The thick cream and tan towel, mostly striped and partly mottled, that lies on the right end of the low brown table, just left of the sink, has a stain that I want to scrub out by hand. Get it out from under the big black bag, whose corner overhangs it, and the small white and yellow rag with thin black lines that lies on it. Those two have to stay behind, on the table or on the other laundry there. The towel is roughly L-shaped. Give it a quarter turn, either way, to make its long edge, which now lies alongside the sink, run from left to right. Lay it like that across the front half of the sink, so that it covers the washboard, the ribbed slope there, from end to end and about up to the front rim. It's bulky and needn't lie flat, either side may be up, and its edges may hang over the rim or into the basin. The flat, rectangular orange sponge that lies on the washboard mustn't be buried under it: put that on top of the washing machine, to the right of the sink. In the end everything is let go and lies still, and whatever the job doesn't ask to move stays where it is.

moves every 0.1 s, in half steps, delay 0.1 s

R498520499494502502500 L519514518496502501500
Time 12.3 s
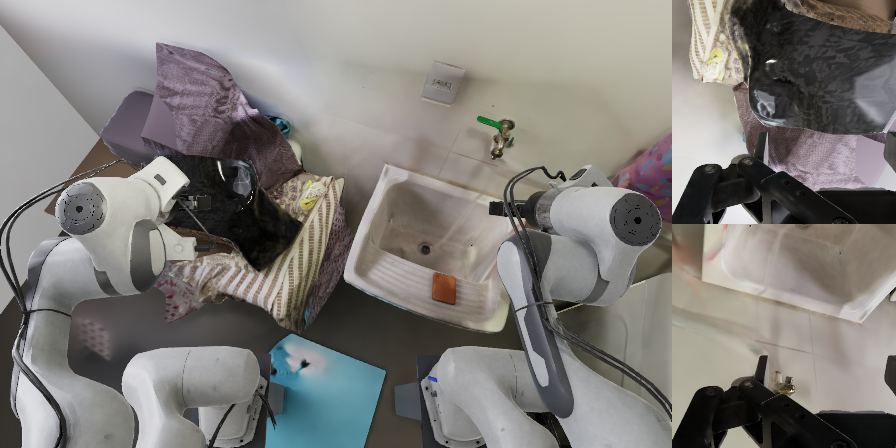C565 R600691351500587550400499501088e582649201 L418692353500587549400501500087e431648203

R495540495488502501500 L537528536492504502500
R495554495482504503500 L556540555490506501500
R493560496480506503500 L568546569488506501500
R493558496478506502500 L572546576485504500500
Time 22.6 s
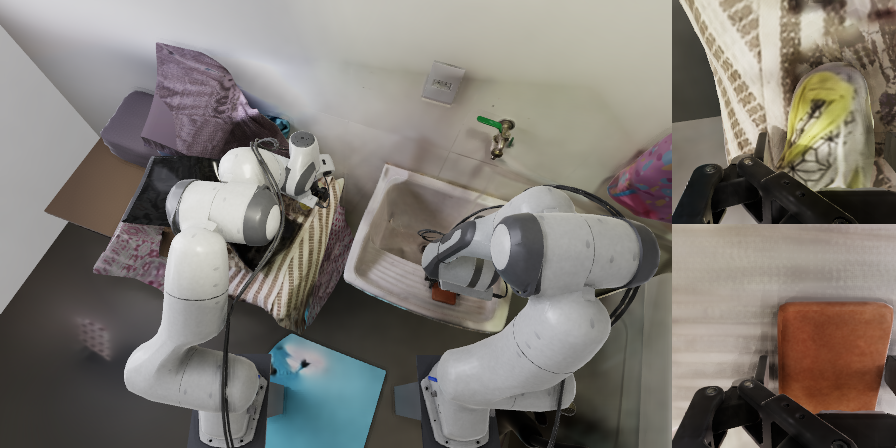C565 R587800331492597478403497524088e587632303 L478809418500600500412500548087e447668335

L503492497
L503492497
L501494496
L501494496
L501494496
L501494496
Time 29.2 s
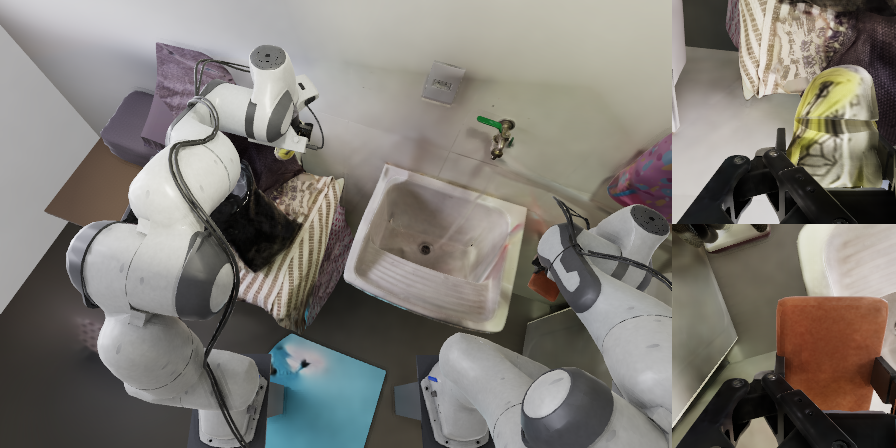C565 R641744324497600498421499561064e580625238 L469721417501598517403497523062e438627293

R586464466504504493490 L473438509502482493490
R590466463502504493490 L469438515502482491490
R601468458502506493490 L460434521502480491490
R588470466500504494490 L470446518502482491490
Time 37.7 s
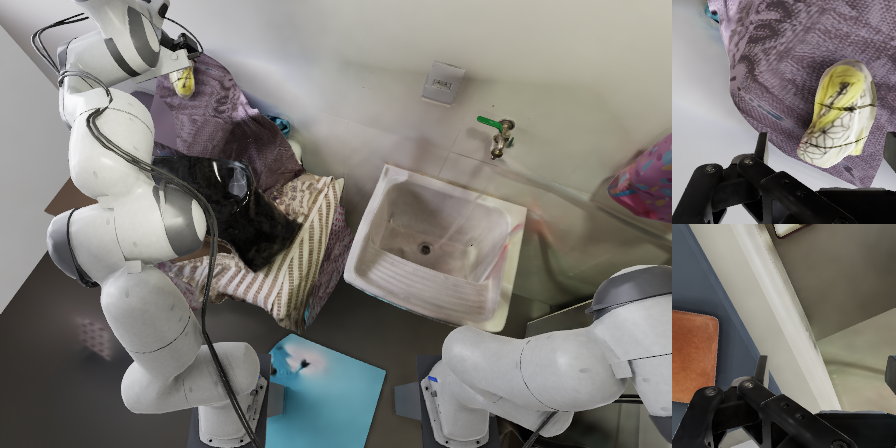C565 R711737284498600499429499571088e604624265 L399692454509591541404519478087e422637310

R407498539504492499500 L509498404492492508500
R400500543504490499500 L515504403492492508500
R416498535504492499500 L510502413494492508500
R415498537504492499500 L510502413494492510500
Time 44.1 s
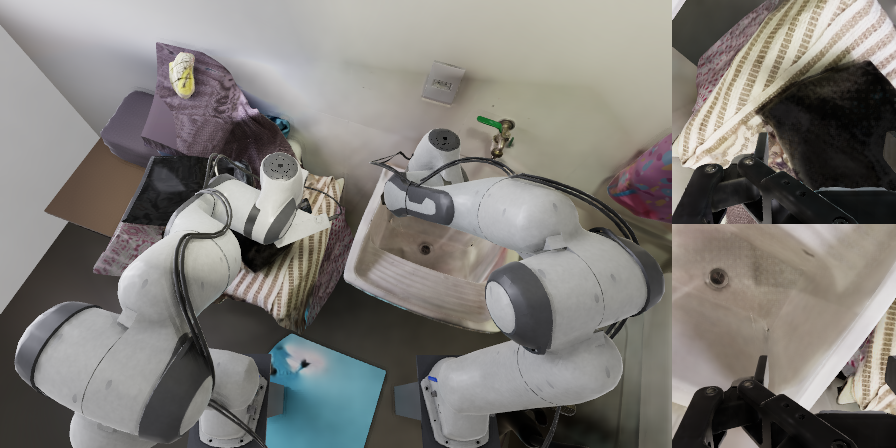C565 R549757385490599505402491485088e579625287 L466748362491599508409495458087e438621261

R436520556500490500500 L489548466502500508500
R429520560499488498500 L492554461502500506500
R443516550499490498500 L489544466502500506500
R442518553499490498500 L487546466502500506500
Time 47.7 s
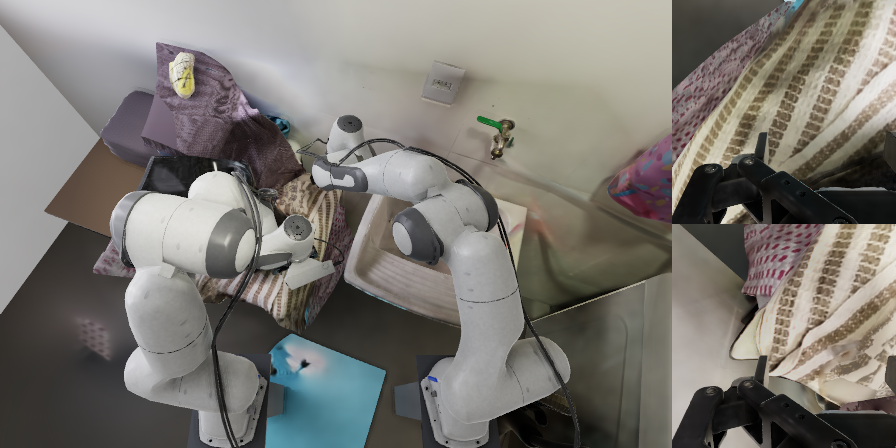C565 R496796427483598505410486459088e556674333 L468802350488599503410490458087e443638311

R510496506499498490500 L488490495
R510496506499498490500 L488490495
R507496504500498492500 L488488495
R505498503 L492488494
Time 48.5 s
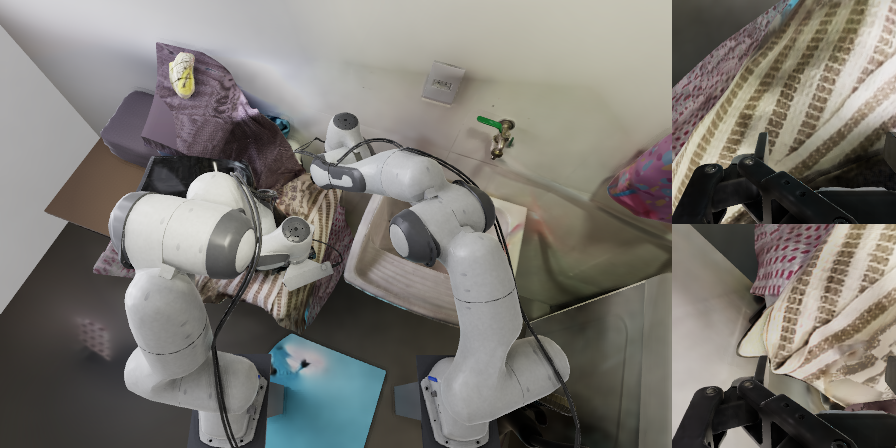C565 R497796428487599505410490458088e555675333 L466801350488599504410490458087e443637310

L498496501
hold
hold
hold
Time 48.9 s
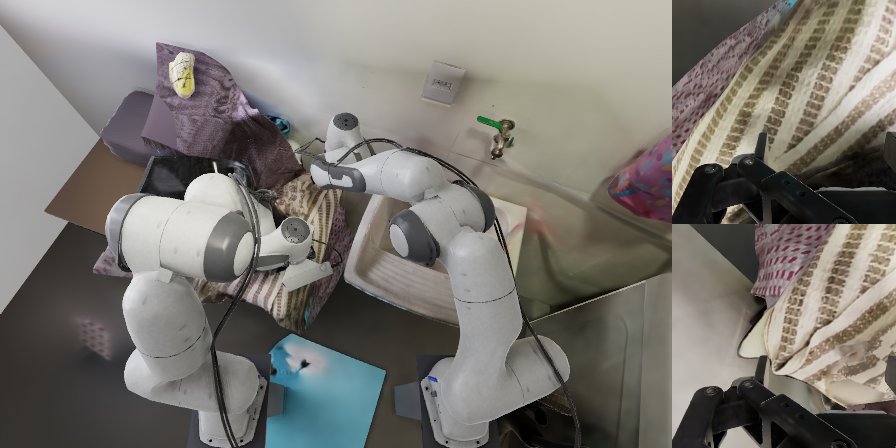C565 R497796428487599504410490458088e555675333 L466800350488599505410491458087e442636309

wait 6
R496528501500500500482 L498532501498500501483
R493552504500500500482 L497556503498500501483
R493556504501500502486 L499558504498500501485
R490564509 L504568507498498499495
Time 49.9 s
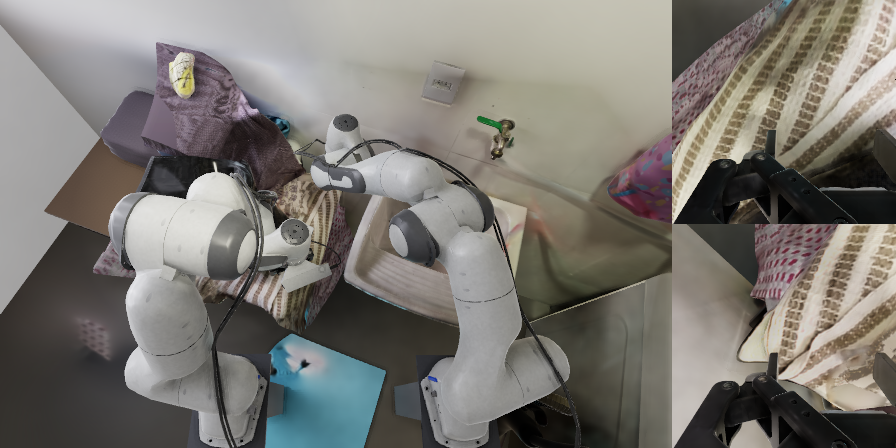C565 R497799428488599504410490458072e554677334 L465802349486599505410490458072e444638311

R487560512 L507566511
R485554514 L506562513
R483546515 L506556513
R485538514 L505548511
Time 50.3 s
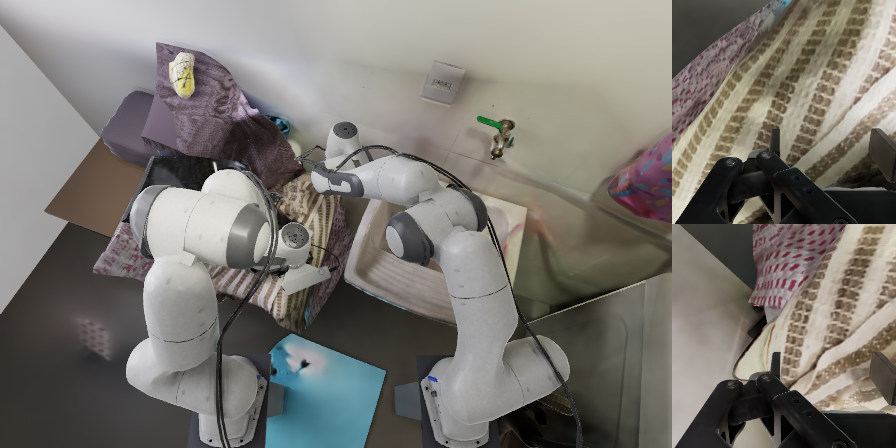C565 R497807427488599503409490459070e554682335 L464810349486599504410489458070e447643317

R485532514 L507542511
R487526514 L507536511
R489524513 L506532509
R489524511 L505532509
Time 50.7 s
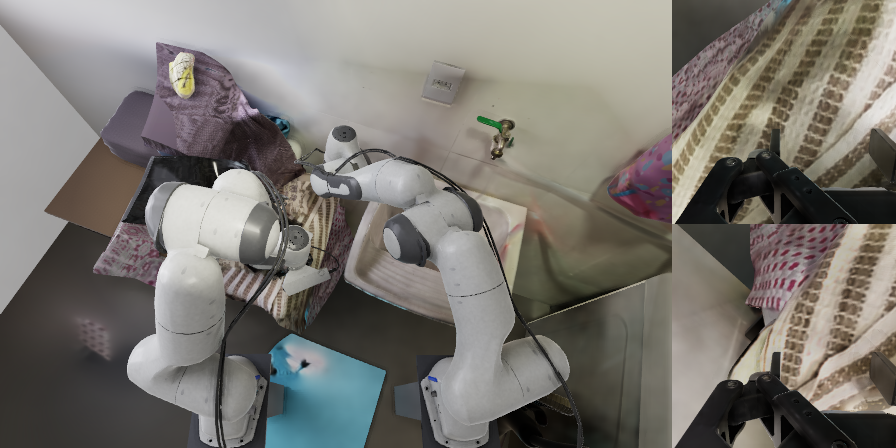C565 R496811428487599503409490459070e553686336 L464814350486599504410489458070e450647320

R490526511 L505530509
R490522511 L506526507
R492516510 L506520507
R492510510 L508514506
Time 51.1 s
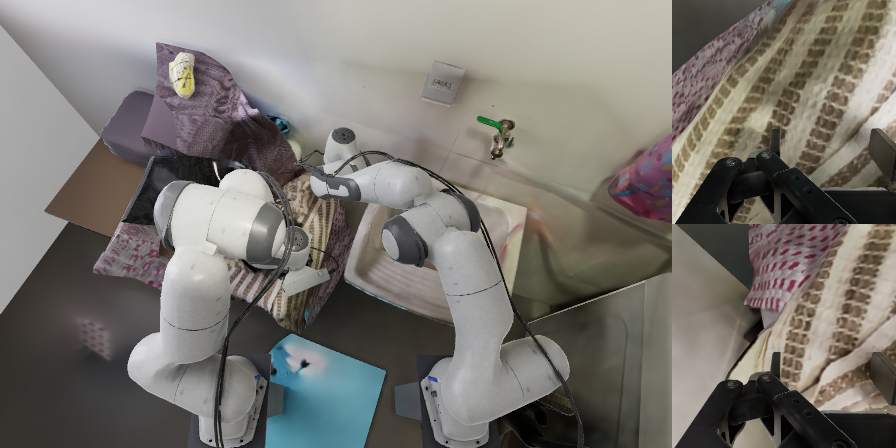C565 R496814428487599503409489459070e553689337 L463817350486599504410489458070e452650322

R492506510 L508510506
R494504508 L508508506
R494504508 L507508504
R495506505 L505508503
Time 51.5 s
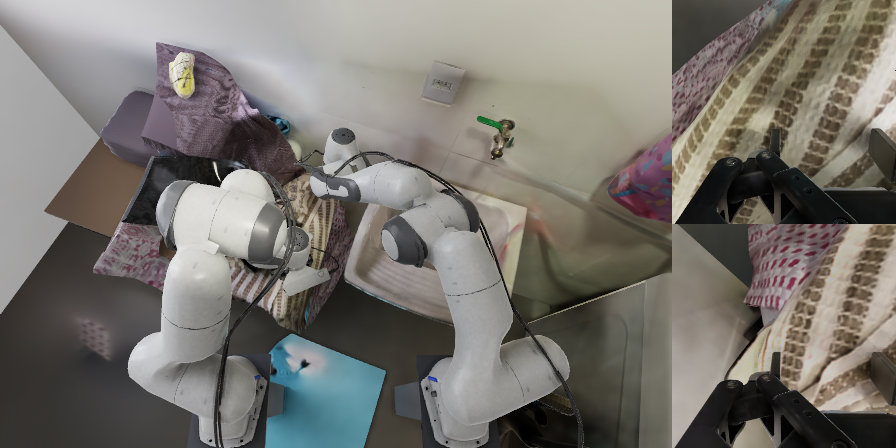C565 R495814429487599503409489459070e552690337 L464818350486599504410489458070e453651322

R495506503 L502508501
R496506501 L501506502
R498506499
R499506496
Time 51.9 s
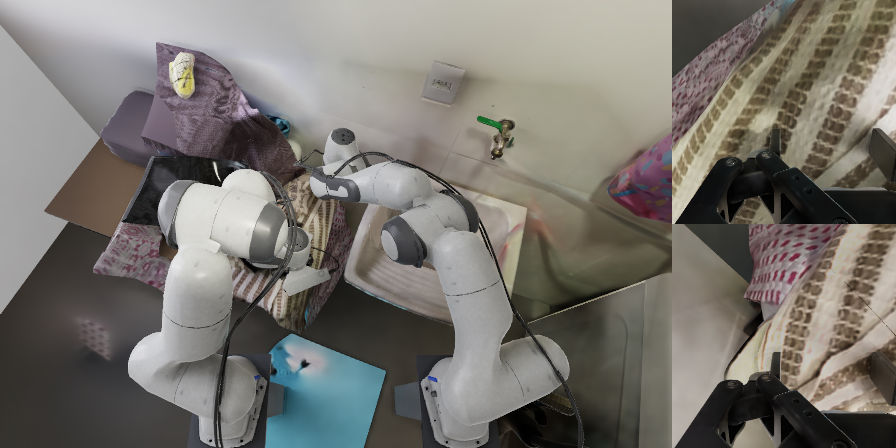C565 R495814430487599505410490459070e552690337 L464819351487599504410490458070e453652323

R499504496
R499504496
R499504496
R499504496
R499504496
R499504496
R499502496
R499502496
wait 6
R499502496500500500460 L500500500502502499460
R499502496500500500460 L500500500502502499460
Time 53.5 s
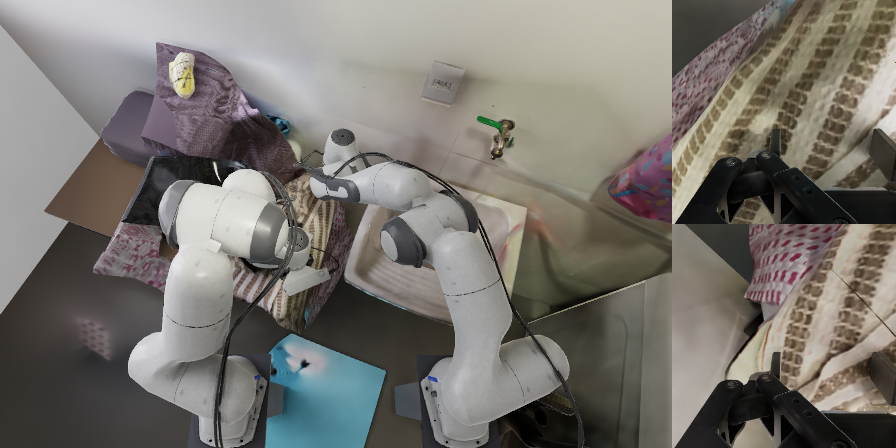C565 R495814430487599505410490458068e552690337 L464819351487599504410490458069e453652323

R499502498500500500460 L500500500501500502460
R509502502499502498460 L498504499499498502460
R516502506499502498460 L497506495499498502460
R523502510499504498465 L496508493499498502460
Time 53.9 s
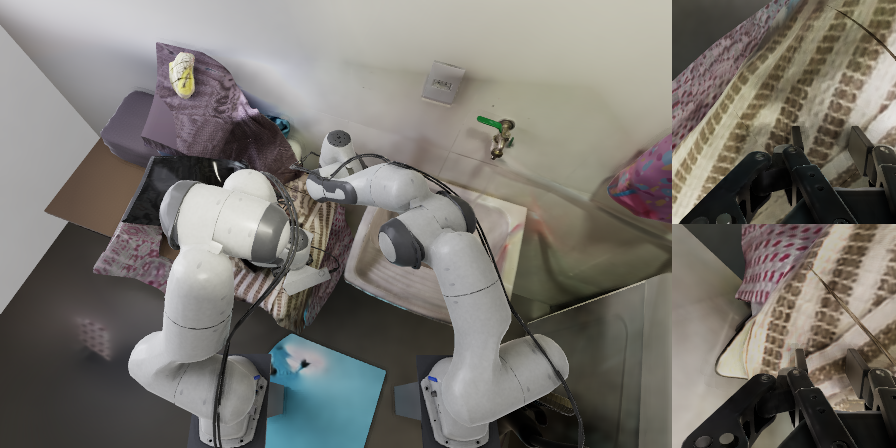C565 R491814428486599505410490457030e551690336 L465818352488599506409492459035e454651322

R532504512499504498475 L494510491497498503469
R542506516499506498485 L491510490497498503478
R551508519499506496500 L491510490497498503487
R553508521499506496500 L494510491497498503490
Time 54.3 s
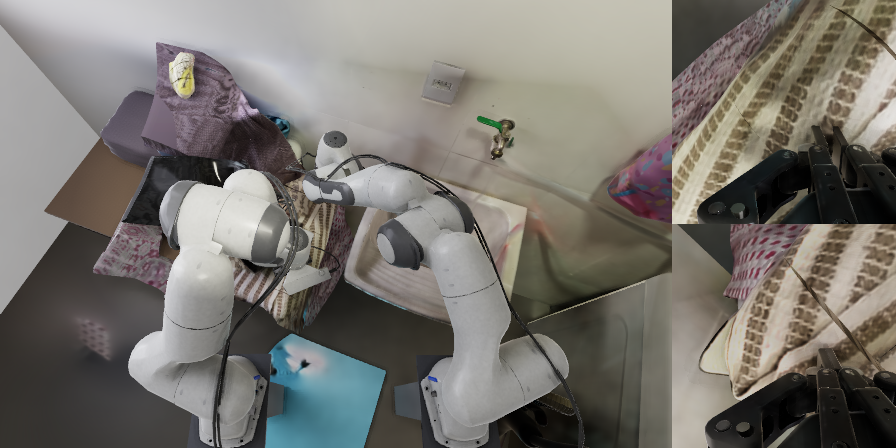C565 R488813427485599504411489456000e550690336 L465818352488599506409492459010e454651322

R553508521499506496500 L494510491497498503490
R553508519499506496500 L494510491497498503490
R551508519499506496500 L494510491
R551508519499506496500 L494510491
R548508518499506496500 L494510491
R548508518501506496500 L494510491
R548506518501506496500 L494510491
R548506518501506496500 L494510491
R548506518501506496500 L494510491
R548506518501506496500 L494510491
R548506518501506496500 L494510491
R548506518501506496500 L494510491
R548506518501506496500 L494510491
R548506518501506496500 L494510491
R548506518501506496500 L494510491
R548506518501506496500 L494510491
R548506518501506496500 L494510491
R548506518501506496500 L494510491
R548506518501506496500 L494510491
R525496510501506496540 L494510491
R504484501501506496540 L494510491
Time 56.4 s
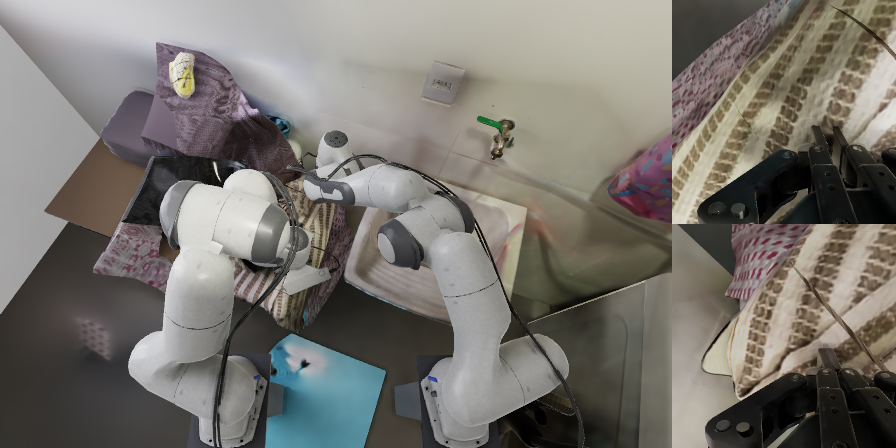C565 R489814427485599505411489456002e550690336 L465818352488599506409492459010e454651322

R500484500499506496540 L494510491
R504476499499506498537 L494508491
R512468497498504499527 L494508491
R528468503498504499517 L494508491
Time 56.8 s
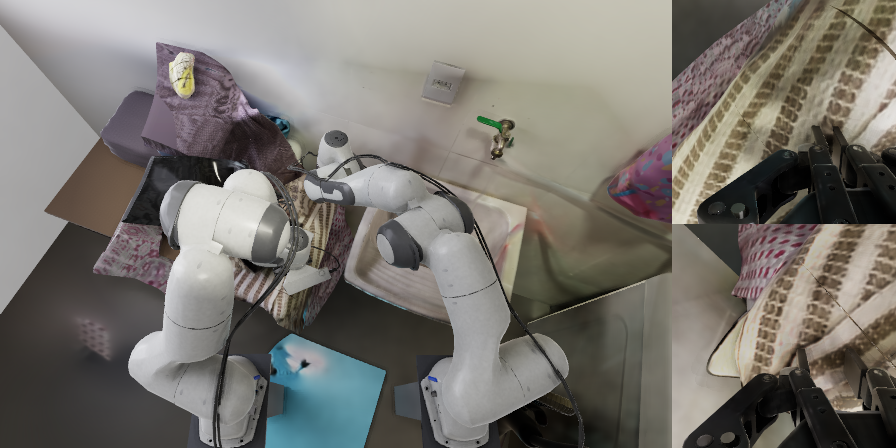C565 R490814428487599505410490456033e550690336 L465818352488599506409492459010e454651322

R542468509498506499508 L494508491
R549468512 L494508491
R544476511 L494508491
R535480505 L494508491
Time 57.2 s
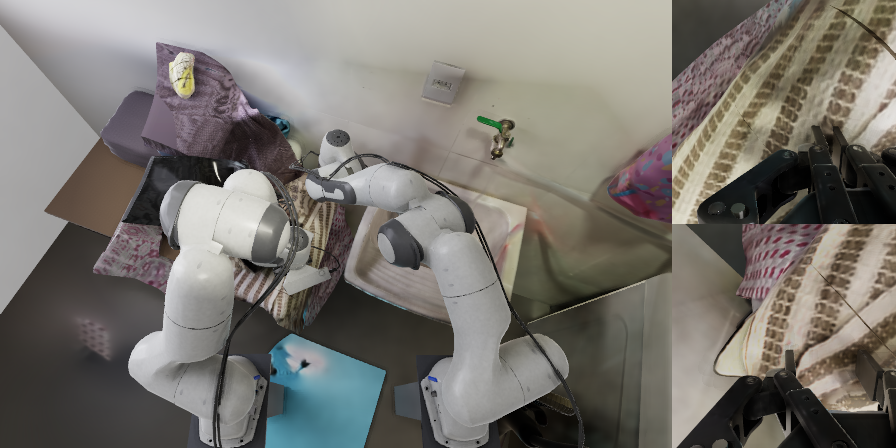C565 R492814429487599506410491458051e550690336 L465818352488599506409492459010e454651322

R525486501 L494508491
R520490499 L494508491
R518494499 L494508491
R517496502 L494508491
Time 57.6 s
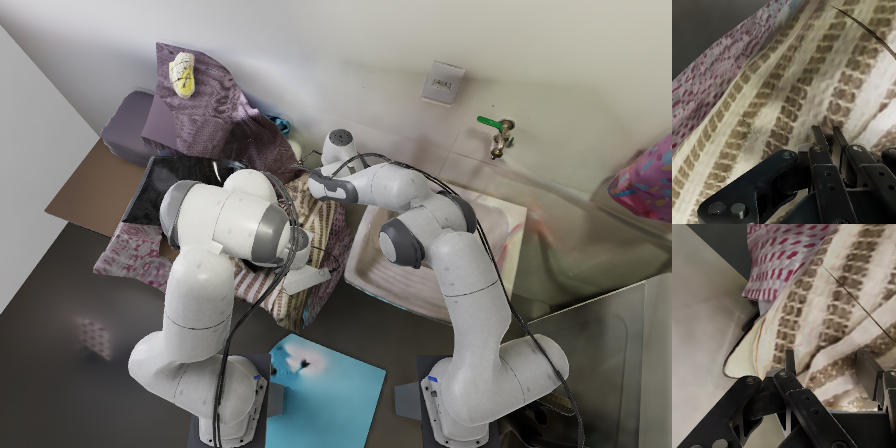C565 R494814430487599505410491458051e551691336 L465818352488599506409492459010e454651322

R516494504 L494508491
R514488507 L494508491
R513484509 L494508491
R511480511 L494508491
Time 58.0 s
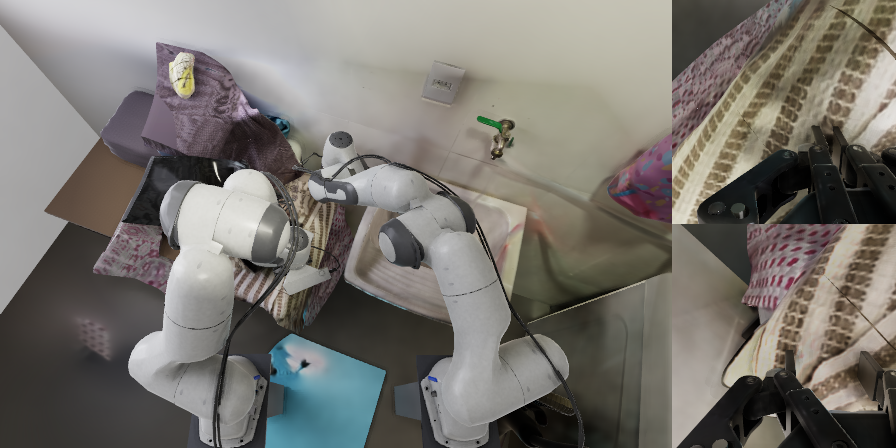C565 R494817428488599504410490458051e551692336 L465818352488599506409492459010e454651322

R511480511 L494508491
R511480511 L494508491
R511480510 L494508491
R510482508 L494508491
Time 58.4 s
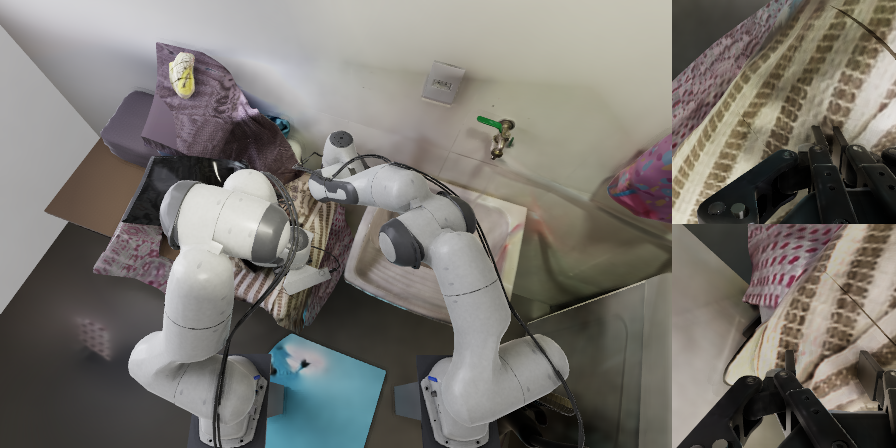C565 R495816429487599505409491459051e551692336 L465818352488599506409492459010e454651322

R509486502 L494508491
R503488497 L494508491
R502494491 L494508491
R499496490 L494508491
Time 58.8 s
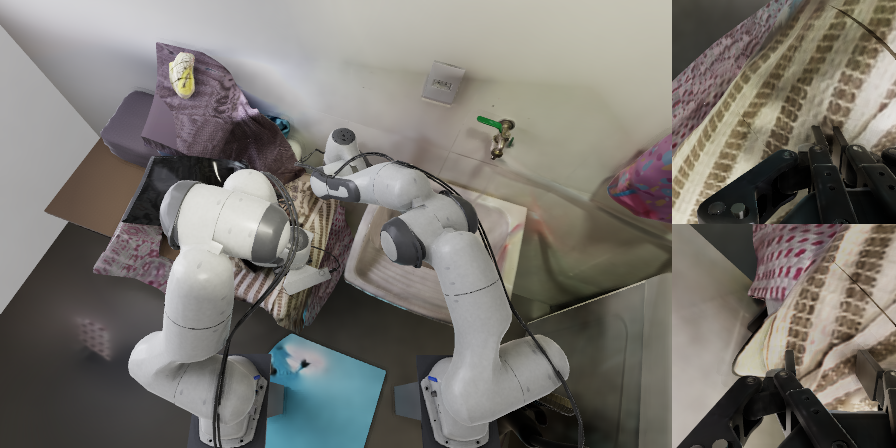C565 R496814431487599506409491459051e552691337 L465818352488599506409492459010e454651322

R501500489 L494508491
R499500490 L494508491
R499500490 L494508491
R498500492 L494508491
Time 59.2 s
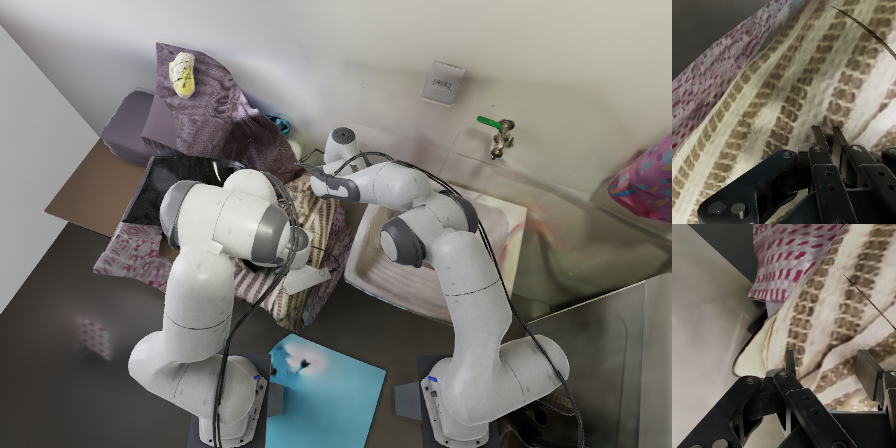C565 R496814431487599505409491459051e552691337 L465818352488599506409492459010e454651322

R499500496 L494508491
L494508491
L494508491
L494508491
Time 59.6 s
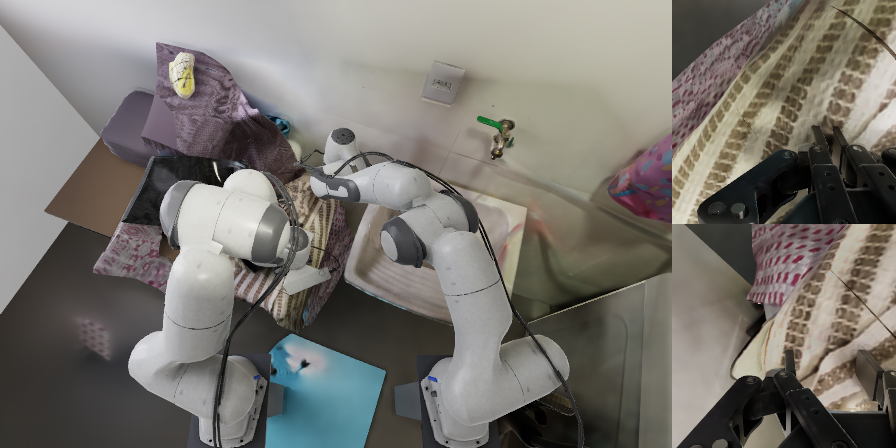C565 R496814430488599504409490459051e552690337 L465818352488599506409492459010e454651322

L494508491
R501500502501500502460 L494508491
R501500502501500502460 L494508491
R501500502501500502460 L494508491
R501500502501500502464 L494508491
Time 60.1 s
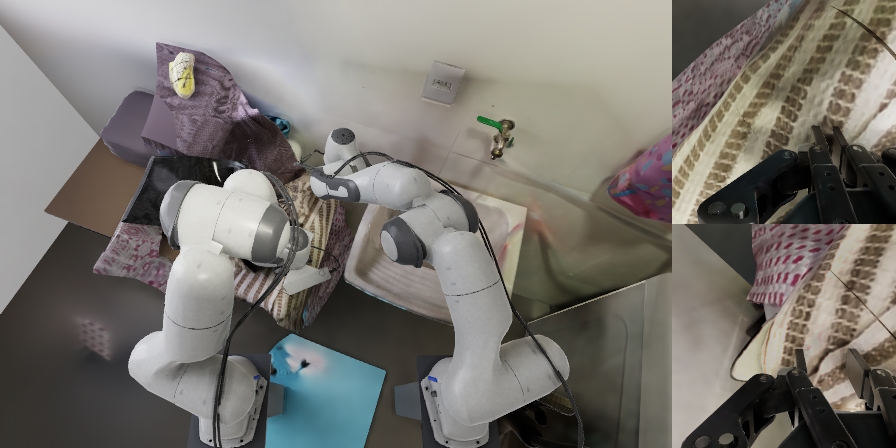C565 R496814430488599504409490459031e552690337 L465818352488599506409492459010e454651322

R501500502501500502475 L494508491
R498500501501500502485 L494508491
R498500501501500502495 L494508491
L494508491
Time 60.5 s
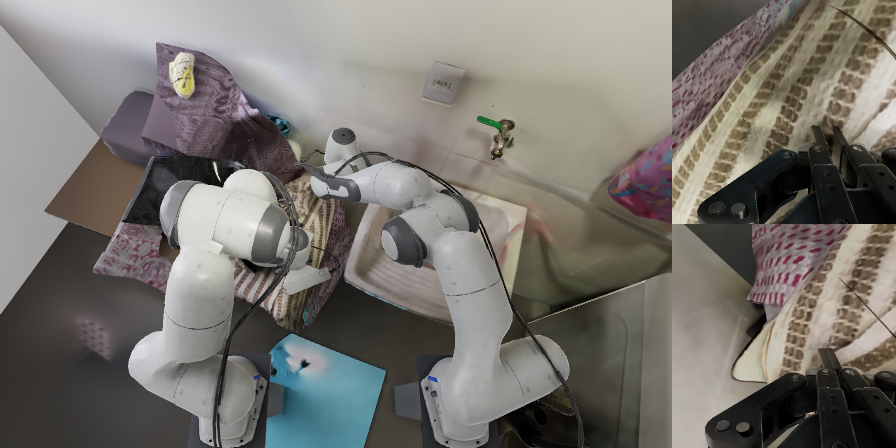C565 R496814430487599504410490458001e552690337 L465818352488599506409492459010e454651322

L494508491
L494508491
L494508491
L494508491
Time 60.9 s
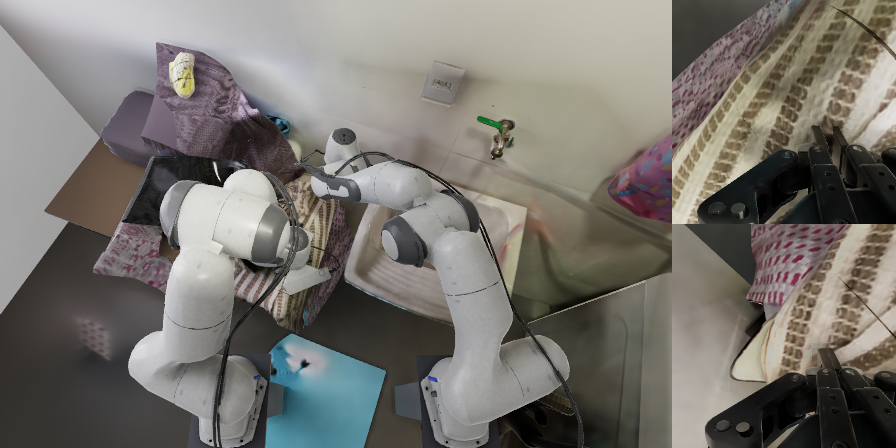C565 R496814430487599505410490458001e553690337 L465818352488599506409492459010e454651322

L494508491
L494508491
L494508491
L494508491
L494508491
L494508491
L494508491
L494508491
L494508491
L494508491
L494508491
L494508491
L494508491
L494508491
L494508491
R500496500499500502540 L494508491
R502492499498500507540 L494508491
R502486499495500512540 L494508491
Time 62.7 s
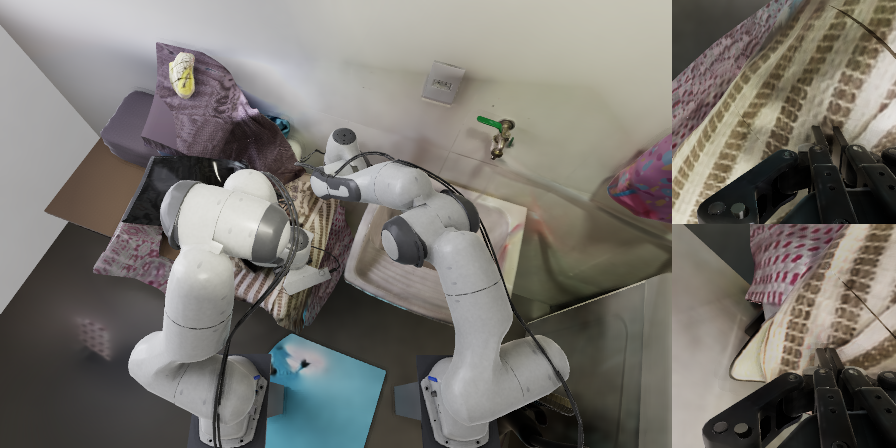C565 R496814430486599504410489458010e553690337 L465818352488599506409491459010e454652322

R504482499492498517540 L494508491
R504492501493498514538 L494508491
R504502499494500510529 L494508491
R501508496495500505519 L494508491
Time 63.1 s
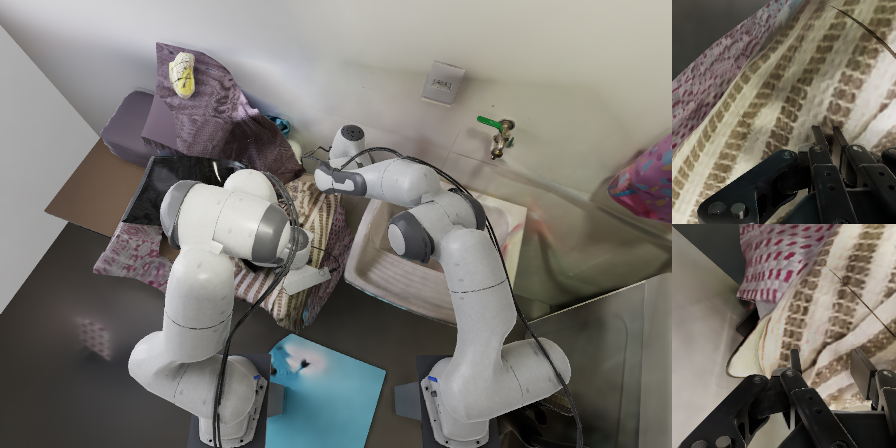C565 R496812430479598502411482458048e556689338 L465818352488599506409491459010e454652322

R495514495497500503510 L494508491
R493520496 L494508491
R493520498 L494508491
R496524501 L494508491
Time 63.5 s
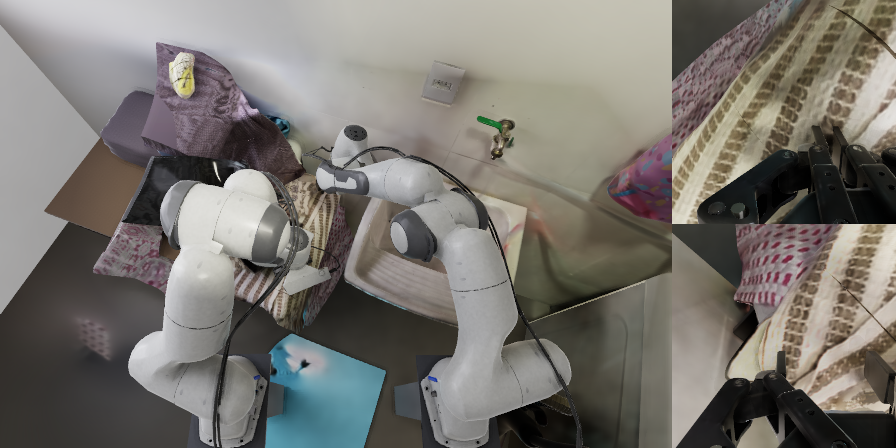C565 R496813430478598501411480459063e557689338 L465818352488599506409491459010e454652322

R495526503 L494508491
R495524505 L494508491
R494520508 L494508491
R494516510 L494508491
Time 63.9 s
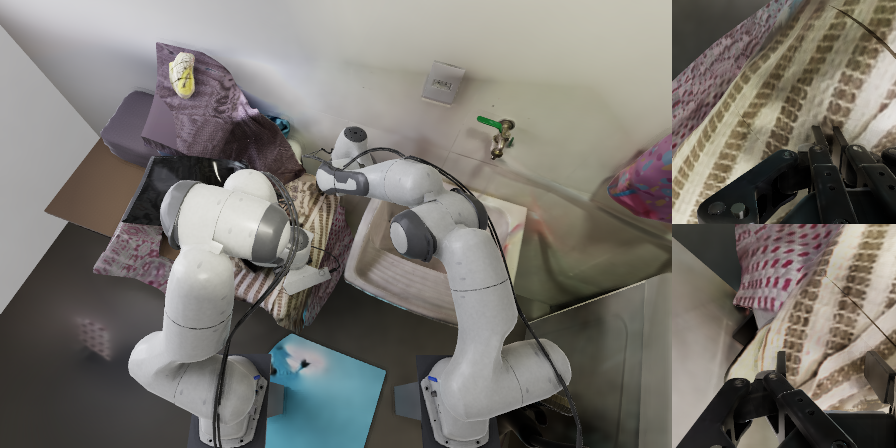C565 R496814429478598500411480459063e557690339 L465818352488599506409491459010e454652322

R494514510 L494508491
R492514510 L494508491
R492514510 L494508491
R492514510 L494508491
R495510512 L494508491
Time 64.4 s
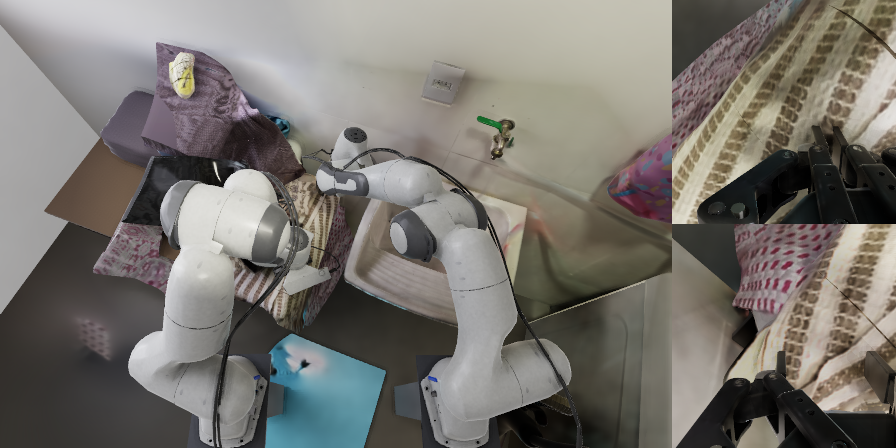C565 R496815428478598500411480459063e557690339 L465818352488599506409491459010e454652322

R494506510 L494508491
R496502507 L494508491
R497500505 L494508491
L494508491
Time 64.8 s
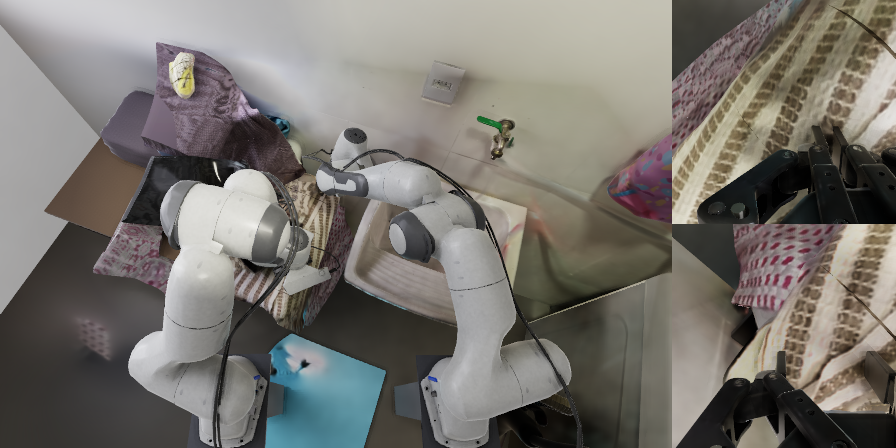C565 R496816430477597500411479459063e557692339 L465818352488599506409491459010e454652322

L494508491
R501502496 L494508491
R503502495 L494508491
R502502493 L494508491
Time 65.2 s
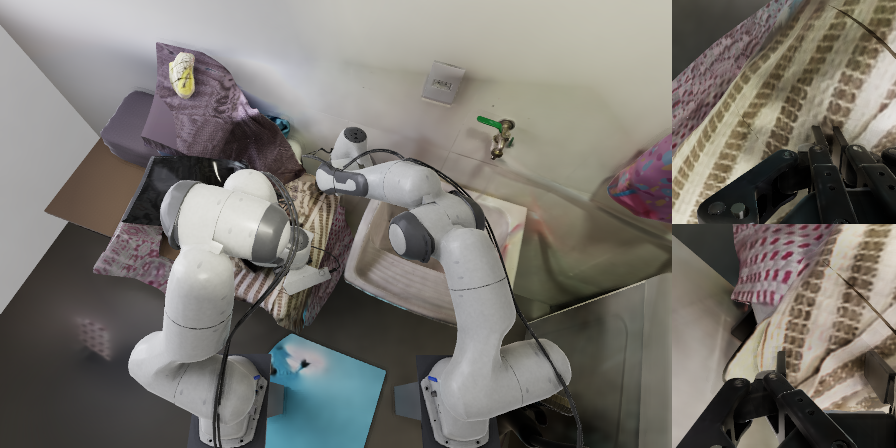C565 R495816431477597501411479459063e557693339 L465818352488599506409491459010e454652322

R502502493 L494508491
R502502493 L494508491
R502502493 L494508491
R502502493 L494508491
R503502495499500498460 L494508491
R503502495499500498460 L494508491
R498502494499500498460 L494508491
R489502489498498501460 L494508491
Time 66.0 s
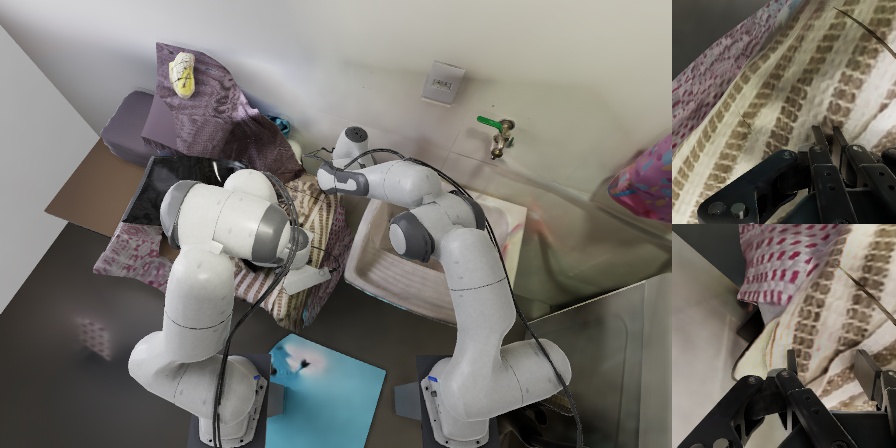C565 R498816432478598502411481459044e557693339 L465818352488599506409491459010e454652322

R479502483498498501462 L494508491
R471502479497498503472 L494508491
R464502474497498503483 L494508491
R462500475497498505493 L495508491
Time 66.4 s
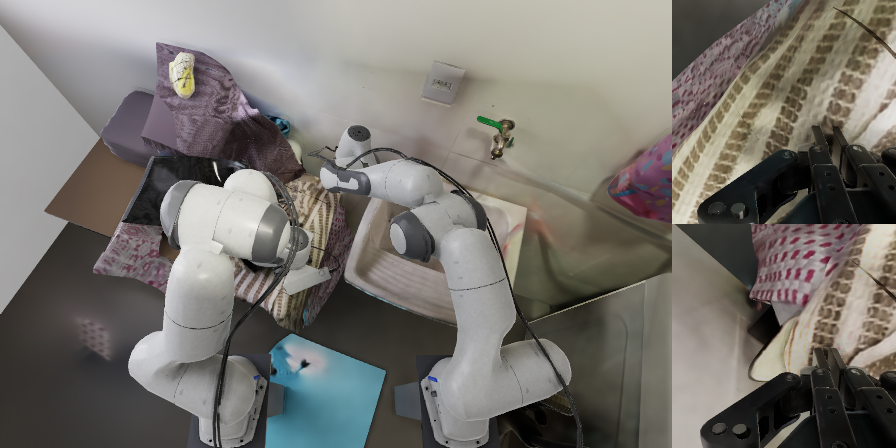C565 R499816432479598502411482459004e558693339 L465818352488599506409491459010e454652322

R483498490 L495508491
R503492505 L495508491
R516492512 L495508491
R516492512 L495508491
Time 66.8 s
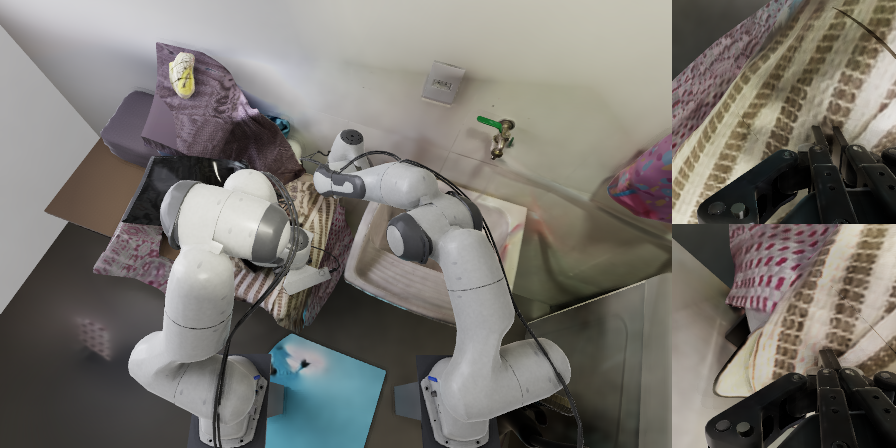C565 R494817428478597500412480457000e556693339 L465818352488599506409491459010e454652322

R515492510 L495508491
R515492510 L495508491
R513492509 L495508491
R507494504 L495508491
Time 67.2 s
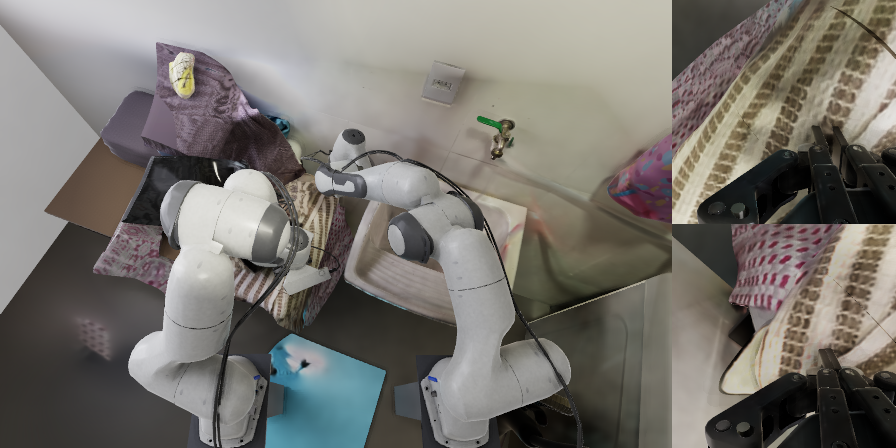C565 R495817429477597500412480458000e556693339 L465818352488599506409491459010e454652322

R502494499 L495508491
R499494496 L495508491
R499496496 L495508491
R499496496 L495508491
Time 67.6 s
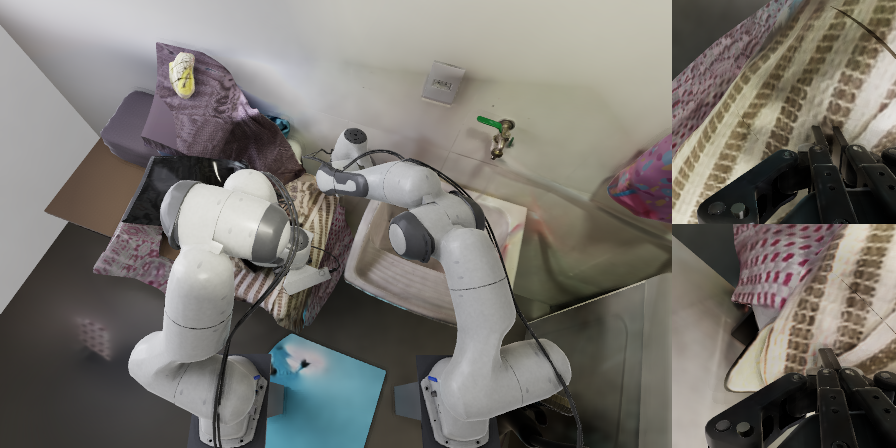C565 R496816430477597501411479459000e557693339 L465818352488599506409491459010e454652322

R501498498 L495508491
L495508491
L495508491
L495508491
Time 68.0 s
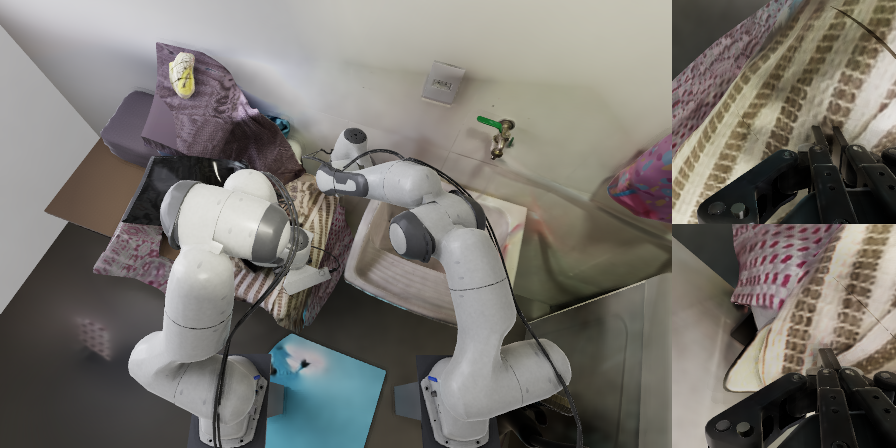C565 R496816430477597501411479459000e557692339 L465818352488599506409491459010e454652322

L495508491
L495508491
L495508491
L495508491
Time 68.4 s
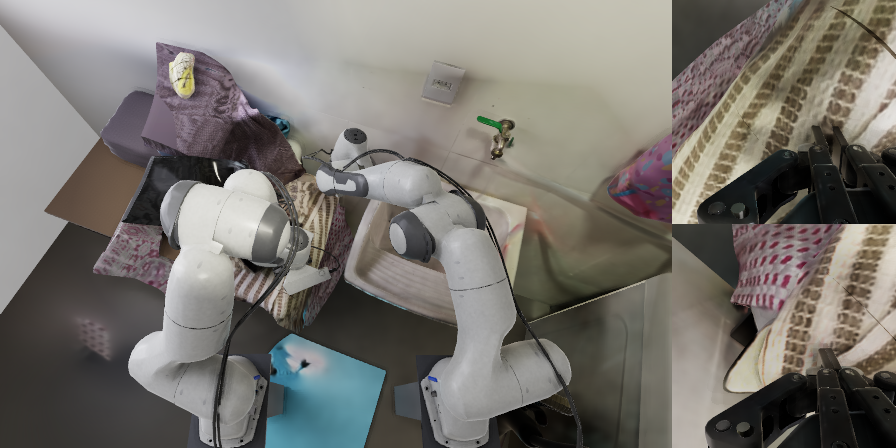C565 R496816429477597501411479459000e557692339 L465818352488599506409491459010e454652322

L495508491
L494508491
L495508491
L495508491
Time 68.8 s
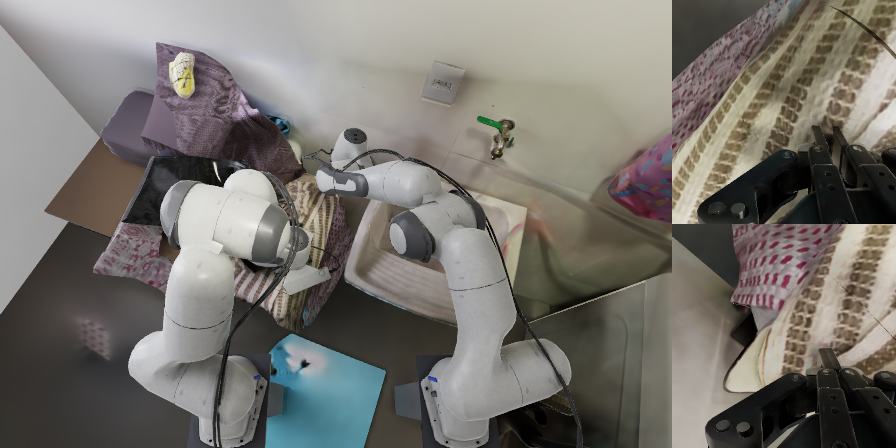C565 R496816429477597501411479459000e557692339 L465818352488599506409491459010e454652322

L495508491
L495508491
L495508491
L495508491
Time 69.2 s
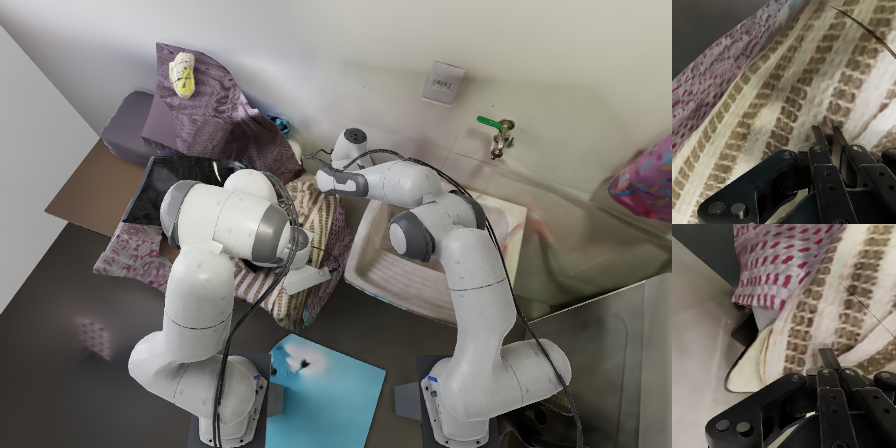C565 R496816430477597501411480459000e557692339 L465818352488599506409491459010e454652322

L495508491
L495508491
L495508491
L495508491
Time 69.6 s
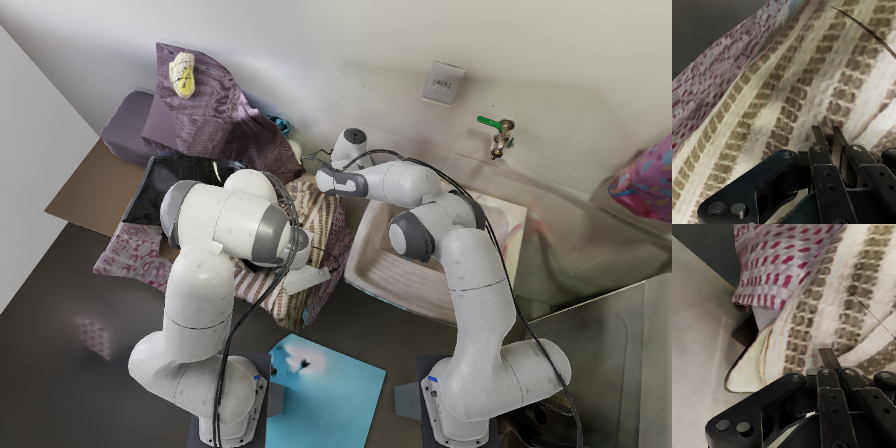C565 R496816430477597501411480459000e557692339 L465818352488599506409491459010e454652322

L495508491
L495508491
R501490502500500500540 L495508491
R504480501500500500540 L495508491
R508462498500500500540 L495508491
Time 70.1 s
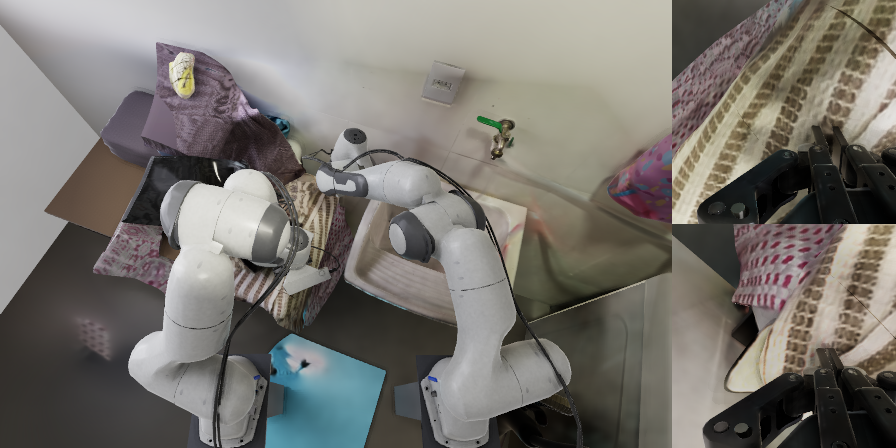C565 R496816430477597501411480459009e557691339 L465818352488599506409491459010e454652322

R510448491498500499540 L495508491
R500450461498500499540 L495508491
R489458428496500499540 L495508491
R490472430496500499534 L495508491
